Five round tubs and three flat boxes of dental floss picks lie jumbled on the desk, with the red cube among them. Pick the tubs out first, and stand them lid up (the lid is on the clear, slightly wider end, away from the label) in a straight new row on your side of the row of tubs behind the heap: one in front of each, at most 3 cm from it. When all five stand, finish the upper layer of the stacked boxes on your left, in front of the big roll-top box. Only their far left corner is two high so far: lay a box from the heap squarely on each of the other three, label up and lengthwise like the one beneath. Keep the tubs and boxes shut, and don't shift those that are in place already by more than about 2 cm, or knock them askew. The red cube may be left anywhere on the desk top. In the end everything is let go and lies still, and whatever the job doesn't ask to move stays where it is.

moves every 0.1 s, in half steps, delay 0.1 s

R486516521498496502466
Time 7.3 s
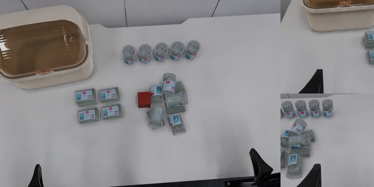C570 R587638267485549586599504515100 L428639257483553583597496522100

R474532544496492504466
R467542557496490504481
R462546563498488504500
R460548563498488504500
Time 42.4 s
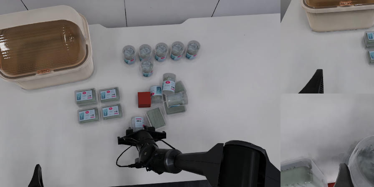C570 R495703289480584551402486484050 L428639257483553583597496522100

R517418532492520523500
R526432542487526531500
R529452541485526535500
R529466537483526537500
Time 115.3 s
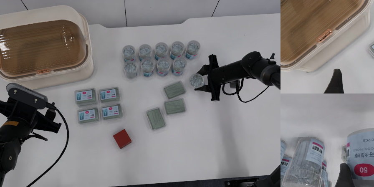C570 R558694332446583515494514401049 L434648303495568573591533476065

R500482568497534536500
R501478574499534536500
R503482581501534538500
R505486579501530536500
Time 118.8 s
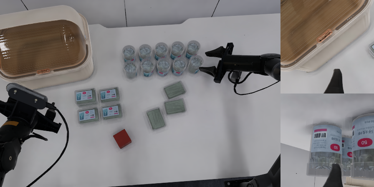C570 R567693352430561538460511409065 L434648303495568573591533476065

R553484469520480482500
R545490468520478480500
R547490466524476476500
R544490462529472472500
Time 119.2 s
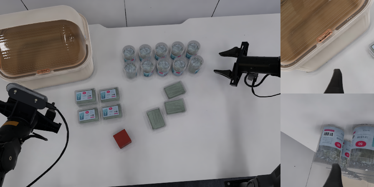C570 R580690348435564540473529408065 L434648303495568573591533476065

R541492464531472471500
R525494466529470470500
R513498469529470468500
R494500473529470468500
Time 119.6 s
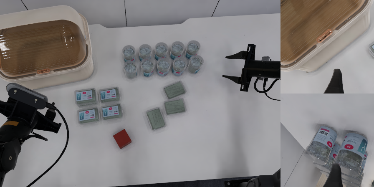C570 R586689343438567541492547412065 L434648303495568573591533476065

R482500476529470466500
R468500481529470466500
R453500484529468468500
R447500485529468468500
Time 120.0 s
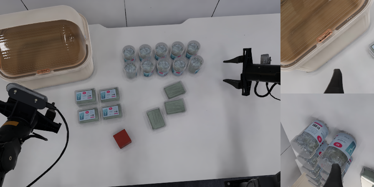C570 R584690341443570542512558420065 L434648303495568573591533476065

R447500485529468470500
R451500486529468468500
R453500486529470468500
R457500486527470468500
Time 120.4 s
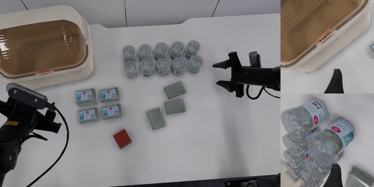C570 R577690339447573543536566433065 L434648303495568573591533476065

R461500487527470468500
R465498487527468468500
R465498485527468468500
R465498485527468468500
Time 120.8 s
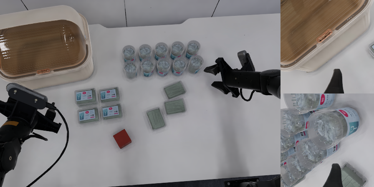C570 R571690337452575545557566451065 L434648303495568573591533476065

R465498485527470468500
R465498485525470468500
R465496483525468468500
R463496483525468466500
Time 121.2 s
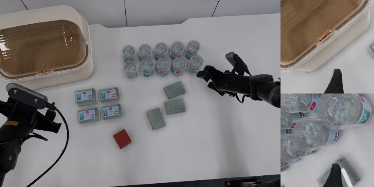C570 R565690335457577548574560471065 L434648303495568573591533476065

R464494481525468466500
R464494481523468466500
R466492481523468468500
R465492483523468468500
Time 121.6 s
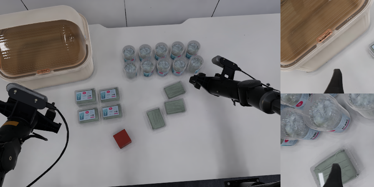C570 R559689333462578550588548493065 L434648303495568573591533476065

R467490483523468466500
R467490483521468466500
R467490483521468466500
R470490481521468466500
